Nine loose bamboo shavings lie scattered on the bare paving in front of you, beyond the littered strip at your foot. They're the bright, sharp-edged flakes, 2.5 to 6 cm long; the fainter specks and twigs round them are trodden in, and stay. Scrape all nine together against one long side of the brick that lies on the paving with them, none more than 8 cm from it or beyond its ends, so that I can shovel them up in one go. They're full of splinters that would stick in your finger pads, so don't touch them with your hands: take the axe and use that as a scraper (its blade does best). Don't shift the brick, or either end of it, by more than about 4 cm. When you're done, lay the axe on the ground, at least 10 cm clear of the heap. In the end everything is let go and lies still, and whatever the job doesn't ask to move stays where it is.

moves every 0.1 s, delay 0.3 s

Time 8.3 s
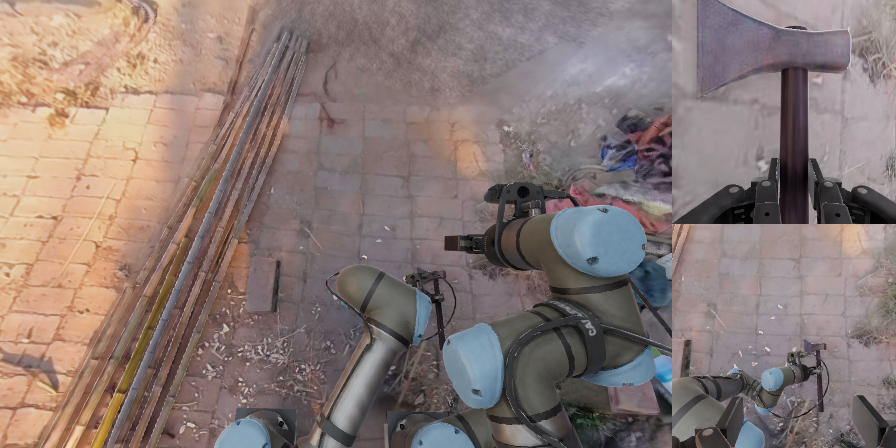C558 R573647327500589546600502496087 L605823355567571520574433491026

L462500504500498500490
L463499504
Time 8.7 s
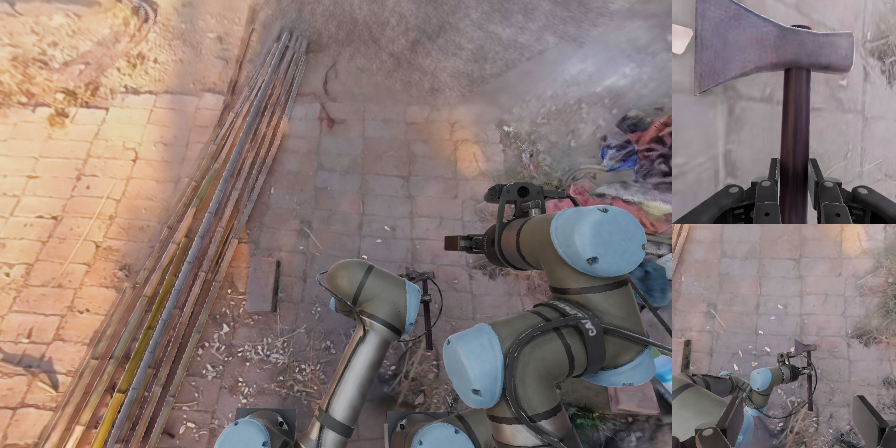C558 R573647327500589546600502496087 L594825355567572520574433492026

L463498504500497499490
L463498503
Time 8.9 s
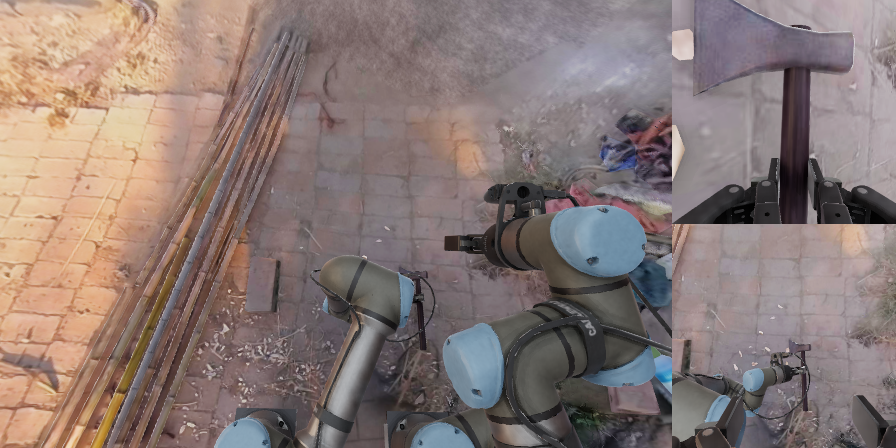C558 R573647327500589546600502496087 L586825356566572521574433493026

L463498503501498500490
L462499502500498500490
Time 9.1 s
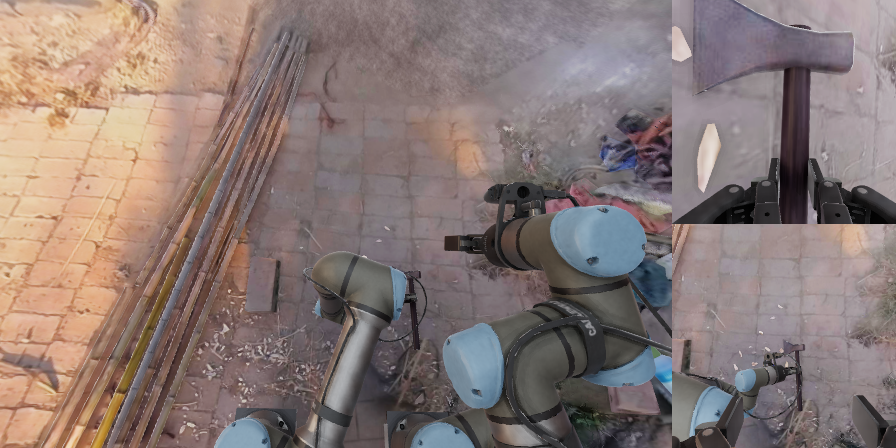C558 R573647327500589546600502496087 L580825356567571522574433495026

L463499502500497500490
L462498502
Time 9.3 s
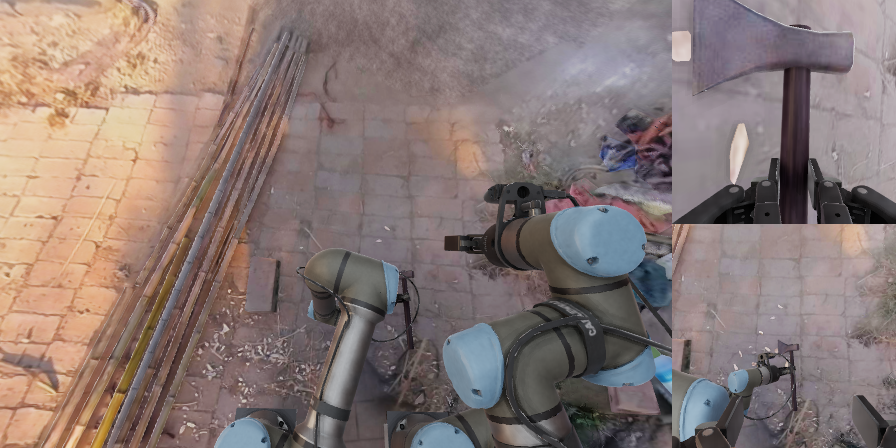C558 R573647327500589546600502496087 L572825356566571523574433496026

L463498502501498499490
L462498502501498499490
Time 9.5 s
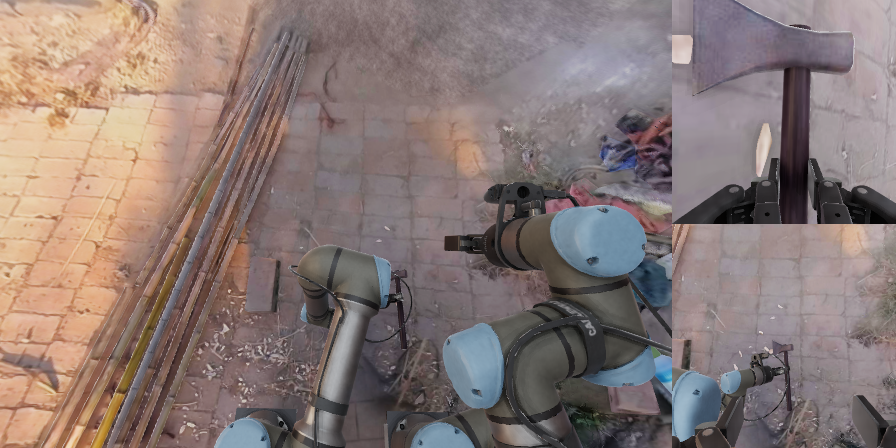C558 R573647327500589546600502496087 L566825357566571524574433497026

L463499501
L462501499500498500490
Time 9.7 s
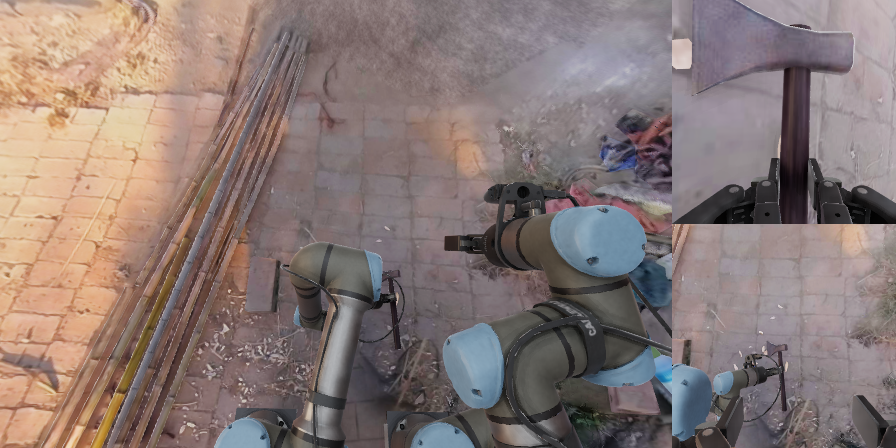C558 R573647327500589546600502496087 L558825357566571525574433498026

L462500499500498500490
L462500499500497500490
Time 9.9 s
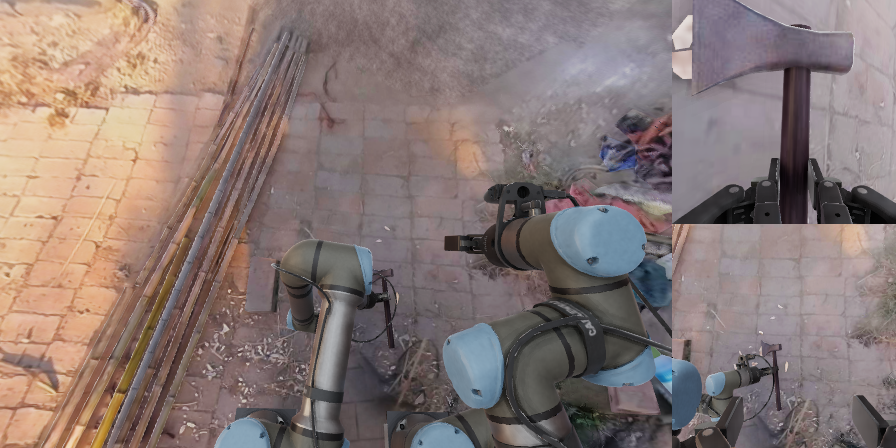C558 R573647327500589546600502496087 L551825357566571526574432498026

L462500499
L463500499500498500490
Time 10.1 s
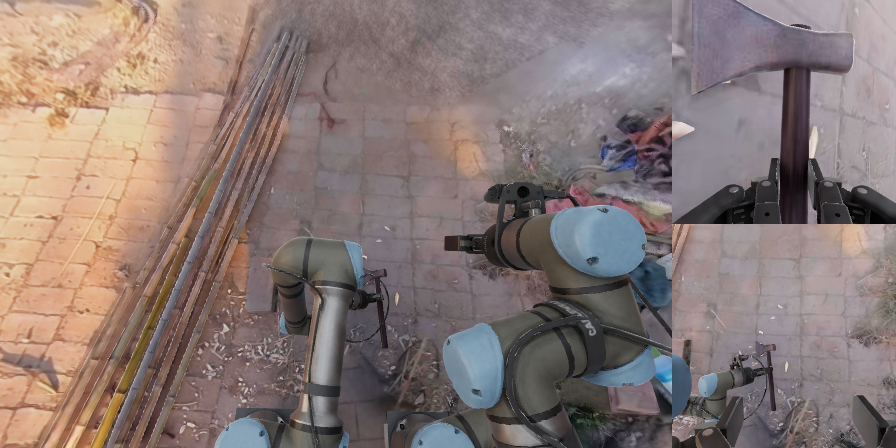C558 R573647327500589546600502496087 L544825357565571527574432499026

L463500497499498499490
L463500497
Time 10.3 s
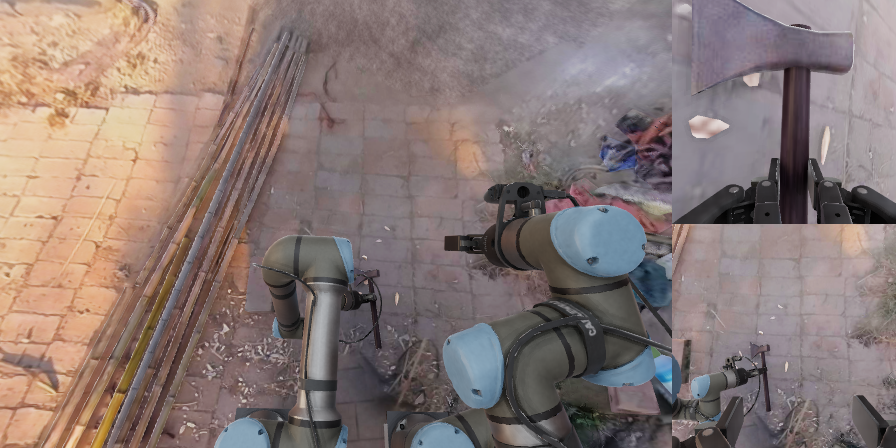C558 R573647327500589546600502496087 L539825357565571528574432500026

L462500498500498499490
L462501497500498500490
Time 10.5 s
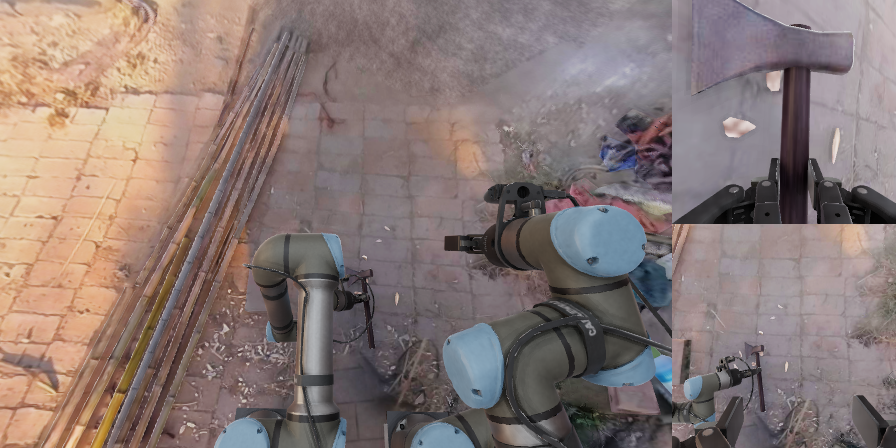C558 R573647327500589546600502496087 L532825357565571528574432501026

L463500497500497500490
L463501496
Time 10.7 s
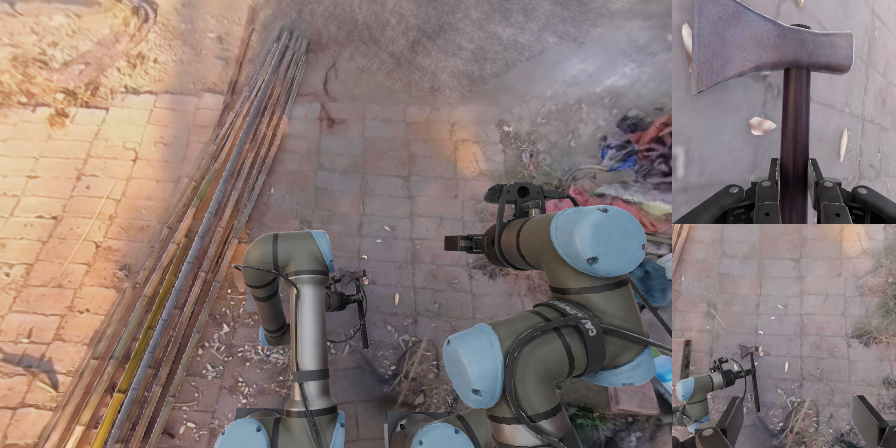C558 R573647327500589546600502496087 L525825356565571529573432502026

L463500497500498500490
L462500496500498500490
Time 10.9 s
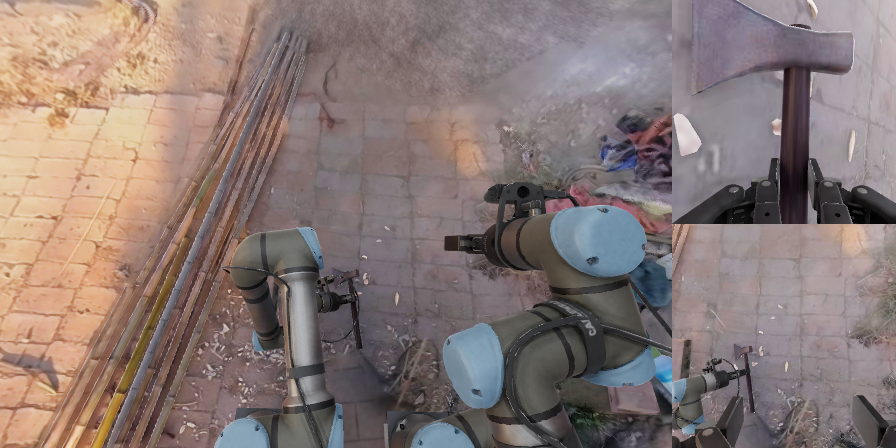C558 R573647327500589546600502496087 L516825356564571530573432504026

L463499497500497499490
L462499496
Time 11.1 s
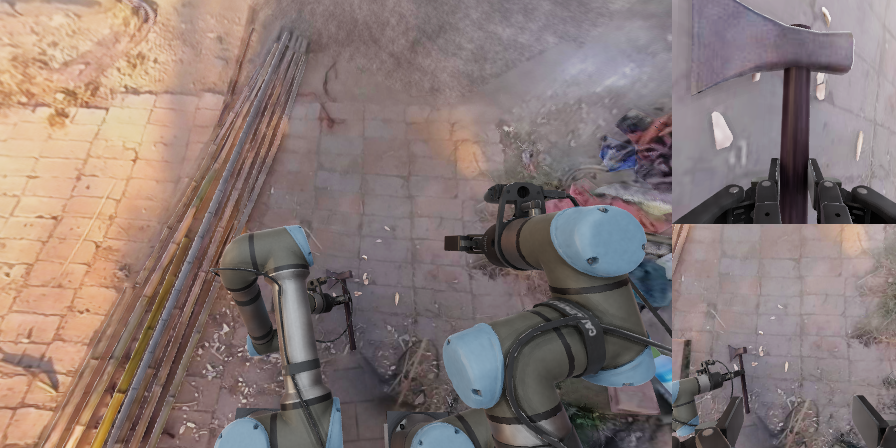C558 R573647327500589546600502496087 L509826355564571531573432505026

L463499497500498499490
L462499496500498500490
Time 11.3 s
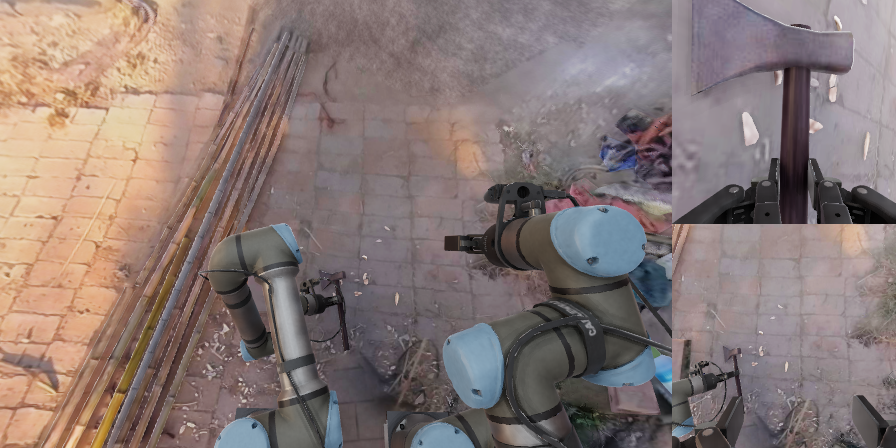C558 R573647327500589546600502496087 L503826354563571532573432506026

L463500496
L463500495500498500490
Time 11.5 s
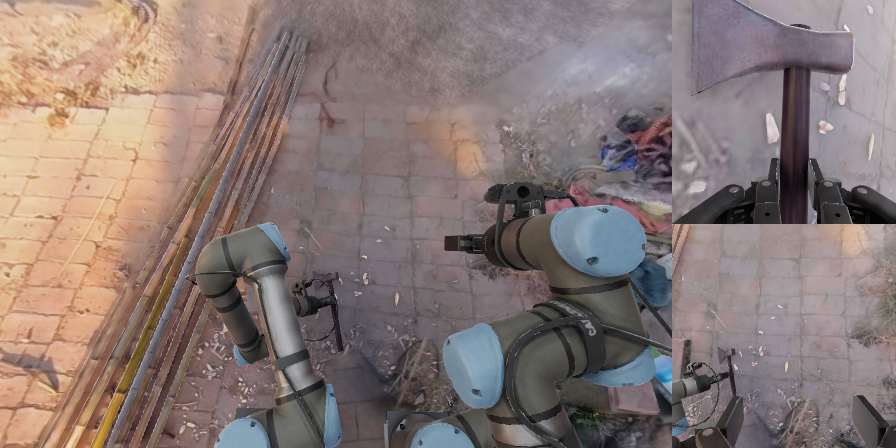C558 R573647327500589546600502496087 L496826354563570533573432507026

L463500495
L463500492500501500490
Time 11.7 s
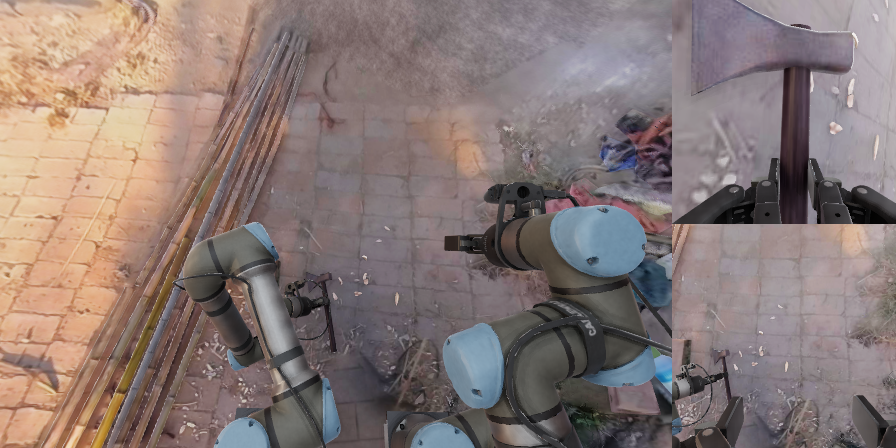C558 R573647327500589546600502496087 L491826353563570533572432508026

L464500489500505500490
L469500489500506501490
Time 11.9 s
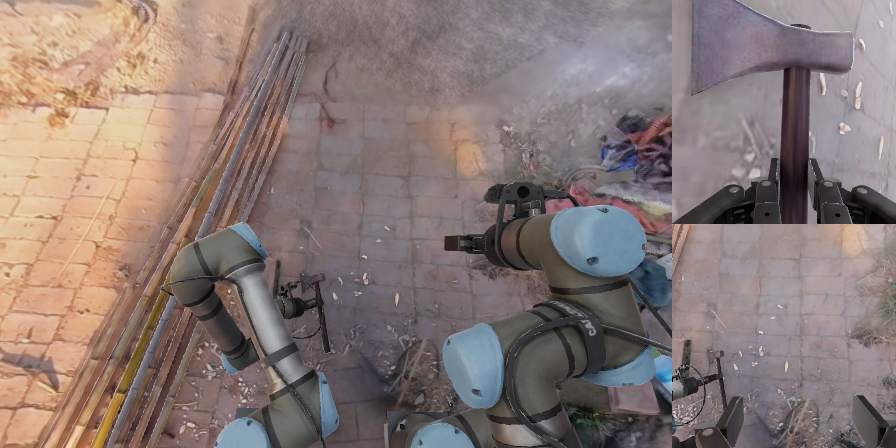C558 R573647327500589546600502496087 L482826352562570534572431509026

L473500492500506501490
L489493496500503500490
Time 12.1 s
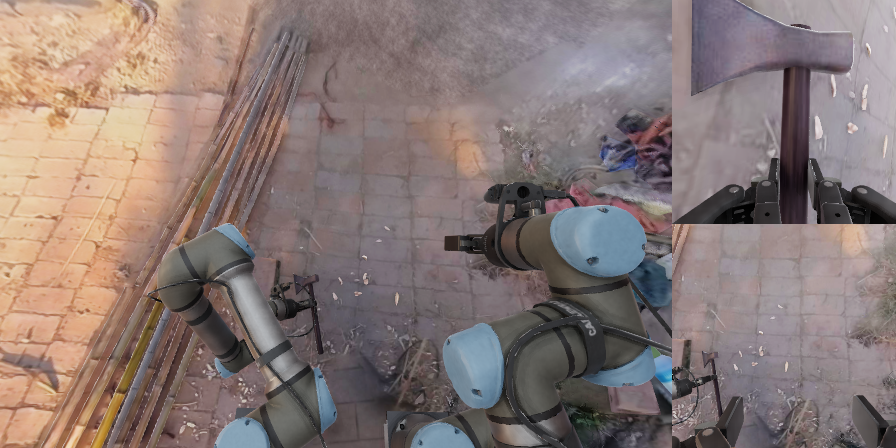C558 R573647327500589546600502496087 L476826350563570533573431507026

L502486500
L519478505
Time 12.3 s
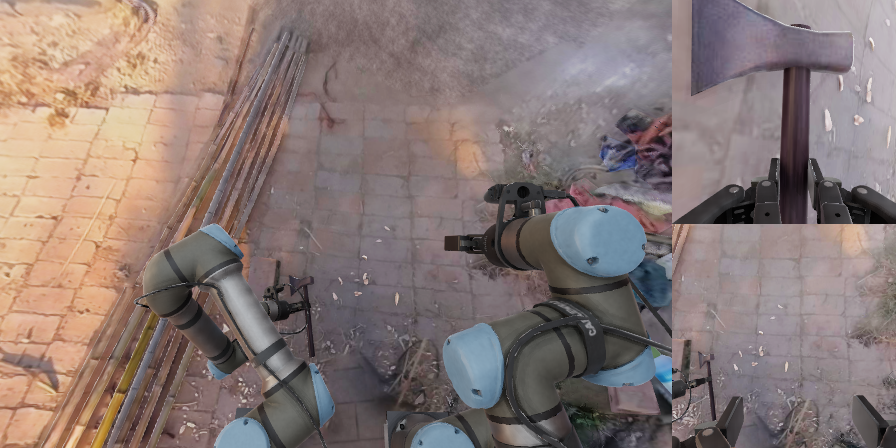C558 R573647327500589546600502496087 L472826349564571531573432505026

L526475510500499500490
L540477521500497500490
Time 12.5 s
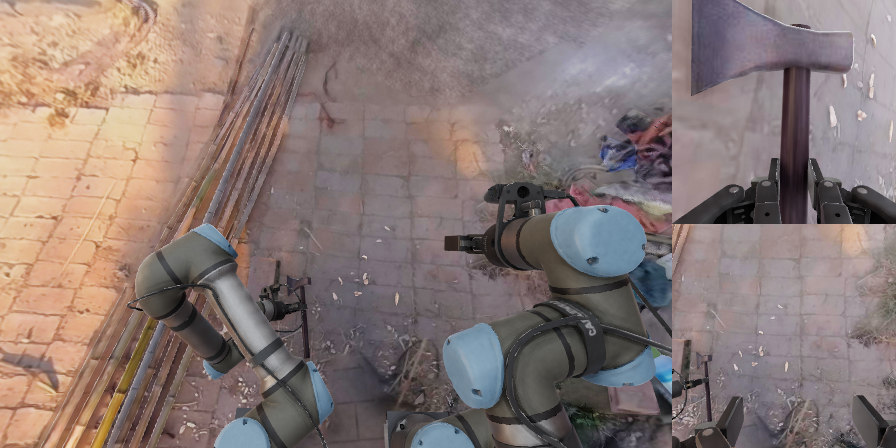C558 R573647327500589546600502496087 L470825348565570529573432503026

L548481529500495500490
L556486536500494499490
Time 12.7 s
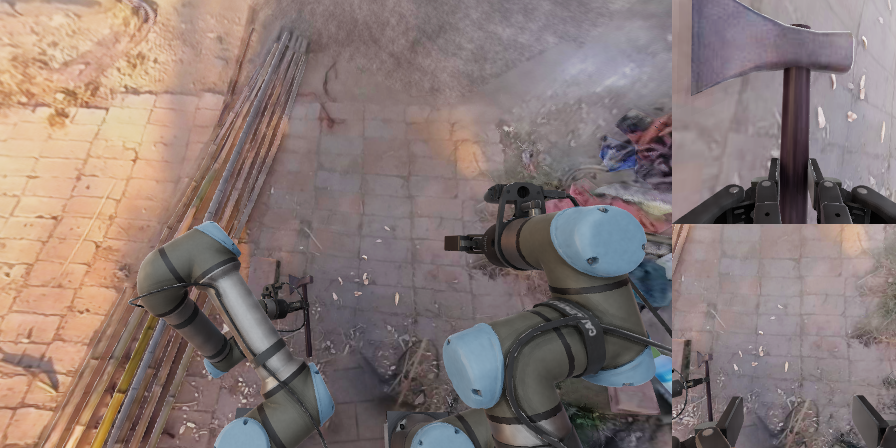C558 R573647327500589546600502496087 L474820349564571530573432504026

L557489536500494499490
L559492537500494499490
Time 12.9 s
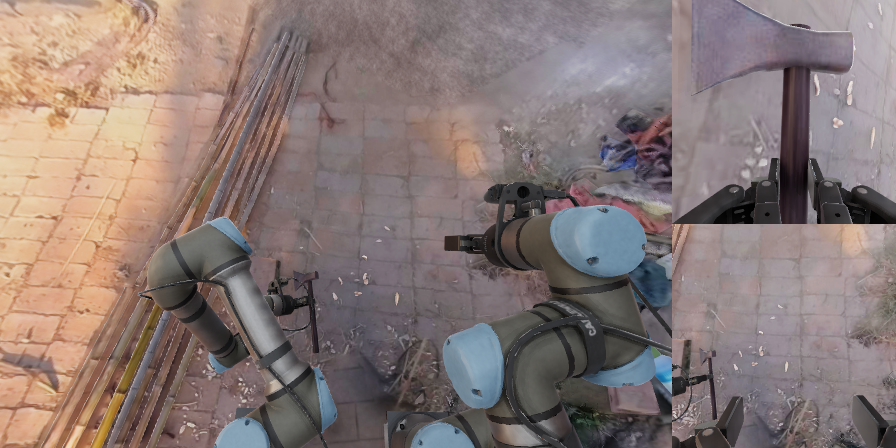C558 R573647327500589546600502496087 L480817353564571531573432505026

L559493536500495500490
L559494536499495499490
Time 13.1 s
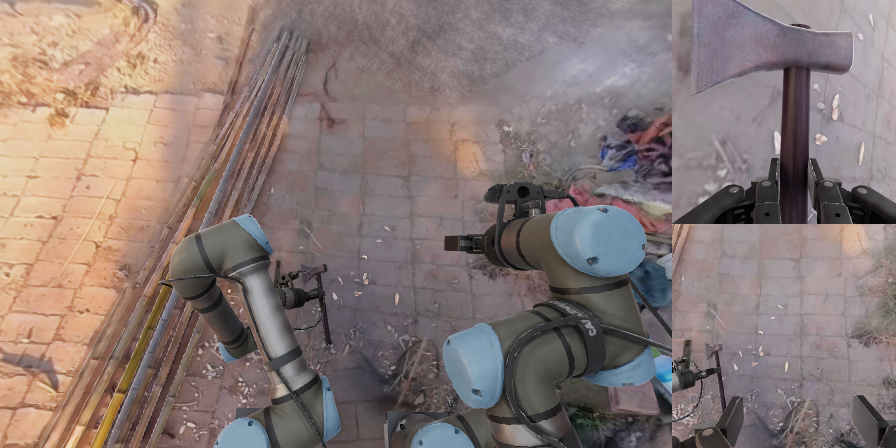C558 R573647327500589546600502496087 L493815362563570534572431508026

L559494537500494499490
L558494537500494499490
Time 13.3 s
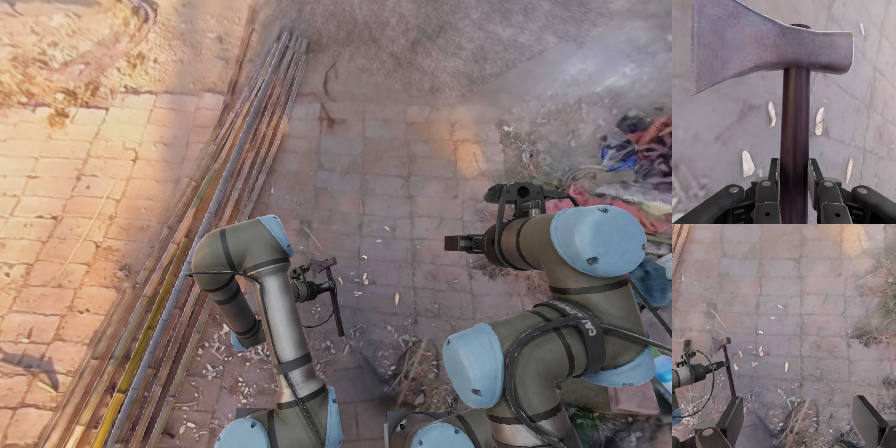C558 R573647327500589546600502496087 L501814367562570536572431510026

L559495537500494500490
L558496537500494500490
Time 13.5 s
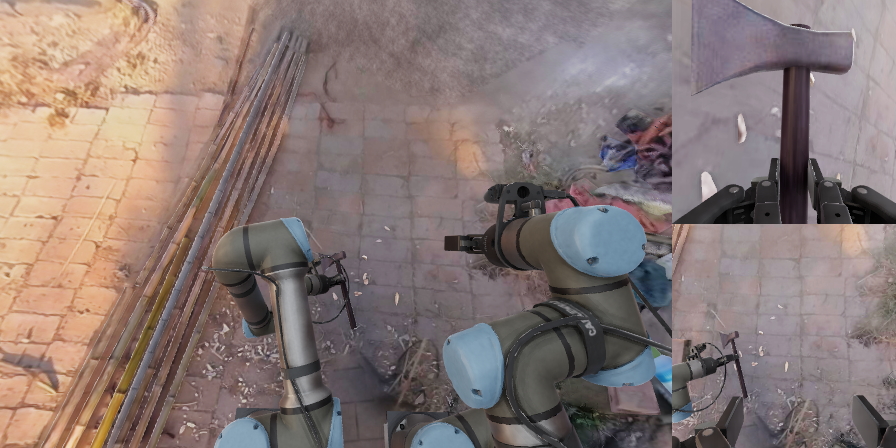C558 R573647327500589546600502496087 L511812374561570538571431513026

L559496537500494500490
L558497536500494499490
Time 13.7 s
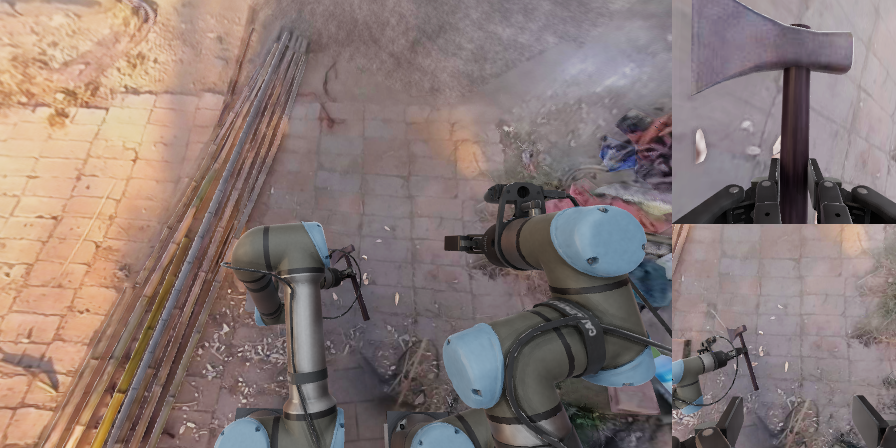C558 R573647327500589546600502496087 L522811381560570540570431516026

L559497537499495499490
L558499537499494499490
